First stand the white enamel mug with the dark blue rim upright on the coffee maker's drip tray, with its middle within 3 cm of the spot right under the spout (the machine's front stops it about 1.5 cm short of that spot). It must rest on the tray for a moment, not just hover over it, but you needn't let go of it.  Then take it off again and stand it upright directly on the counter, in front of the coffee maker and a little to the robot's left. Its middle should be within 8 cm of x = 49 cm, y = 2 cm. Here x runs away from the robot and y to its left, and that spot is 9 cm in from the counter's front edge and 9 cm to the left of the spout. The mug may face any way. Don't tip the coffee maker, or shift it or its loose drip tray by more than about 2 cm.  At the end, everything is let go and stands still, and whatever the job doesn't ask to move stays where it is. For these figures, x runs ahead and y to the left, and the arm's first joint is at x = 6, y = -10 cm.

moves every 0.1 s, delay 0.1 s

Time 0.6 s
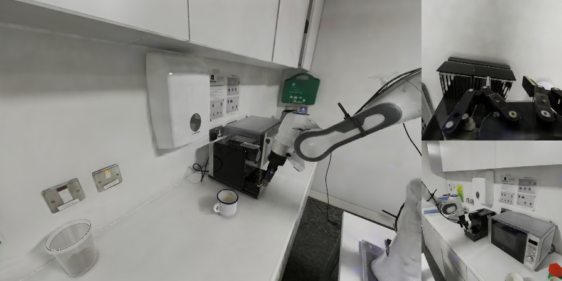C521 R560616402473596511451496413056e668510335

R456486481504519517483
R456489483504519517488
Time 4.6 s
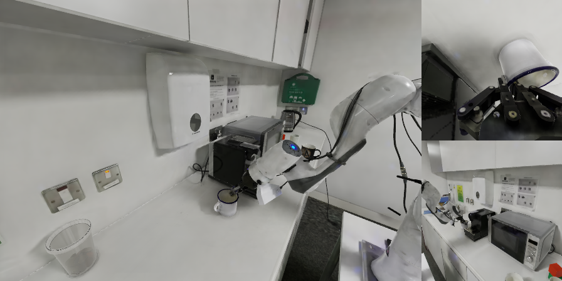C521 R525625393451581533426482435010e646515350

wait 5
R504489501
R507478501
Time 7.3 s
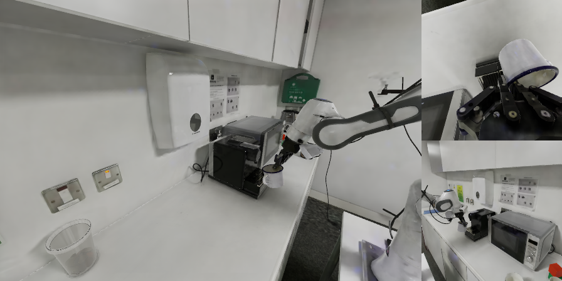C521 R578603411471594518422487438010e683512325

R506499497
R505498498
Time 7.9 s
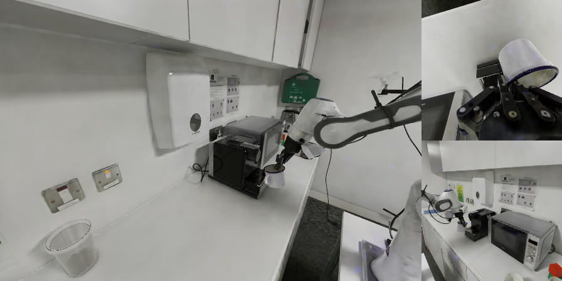C521 R580603411471594517422487438010e684512323

hold
hold
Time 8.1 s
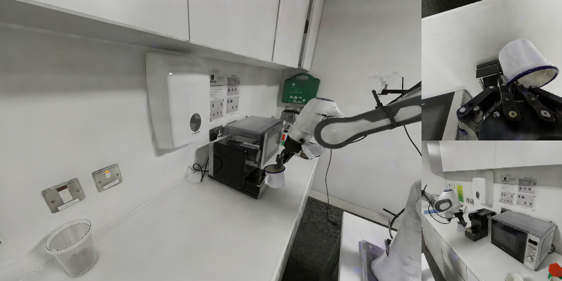C521 R579603411471594517422487438010e683512323

hold
R492501506
R485501512
R479501517
R474501521
R471501523
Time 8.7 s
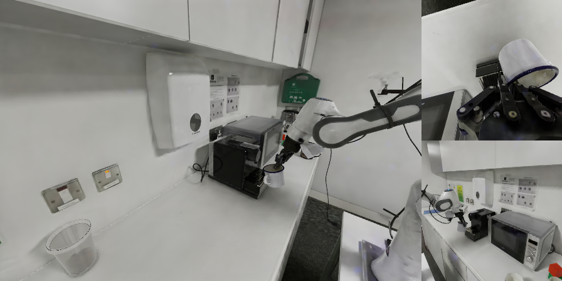C521 R578603412471594517422487438010e682512325

R471502523
R471502523
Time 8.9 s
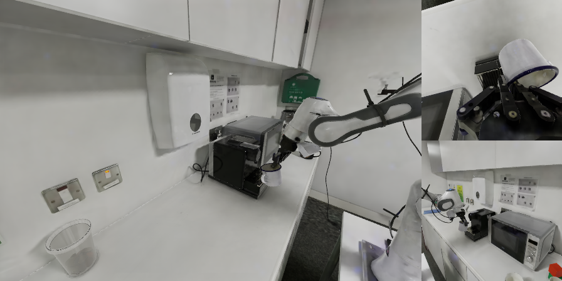C521 R575603414471594517422487439010e679511327

R471502522
R473502520501499502490
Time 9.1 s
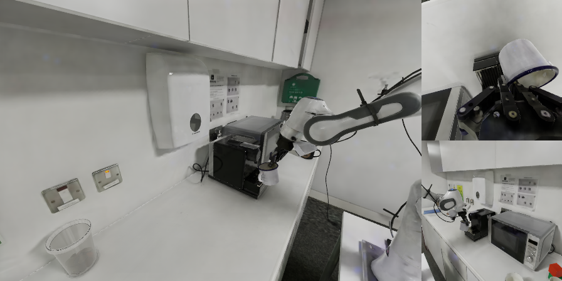C521 R573603416471594517422487439010e676511329

R475502518502499503490
R479502515504499506490
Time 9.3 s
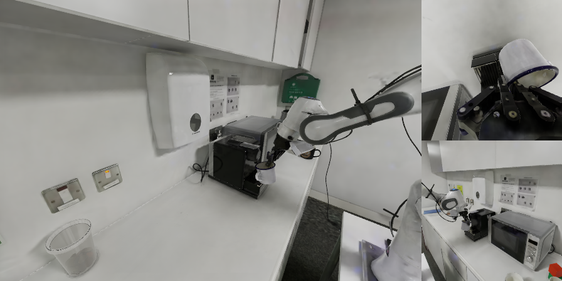C521 R570603418471594517422487438010e674510331

R483502513506500507490
R486503510507500509490
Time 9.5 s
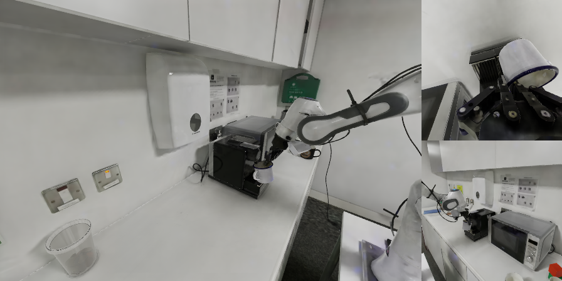C521 R568603420468593519423486438010e673510332

R489505506508500509490
R491506504508499510490
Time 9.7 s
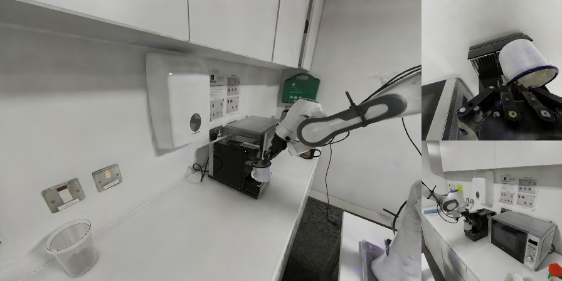C521 R567603422464591523423485438010e673510332

R492506502509499510490
R492505501509499511490
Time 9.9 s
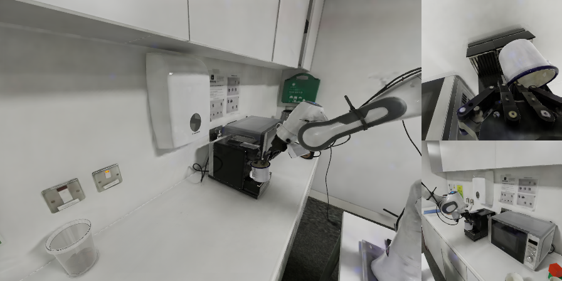C521 R566604422460588526424484437010e673510332

R493504501508499511490
R494505500506499508490
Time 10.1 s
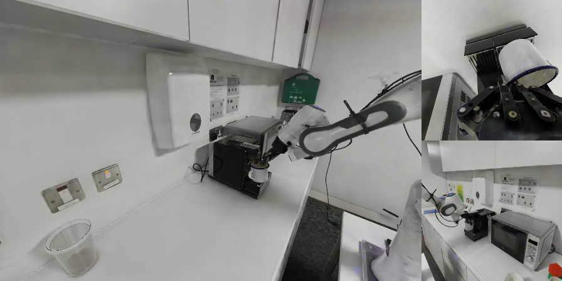C521 R565605423456585530425483437010e673510332

R496506501504499506490
R496504501503499504490
